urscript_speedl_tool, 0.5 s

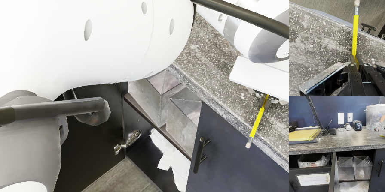R 214 683 454, 0 100 0, -91 0 43, 6. Camera 705, 0 83 56, 100 0 0

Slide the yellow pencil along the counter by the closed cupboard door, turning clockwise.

speedl(in_tool([-0.003, -0.002, 0.017, 0.00, 0.00, 0.00]), a=5)
rq_move(255)
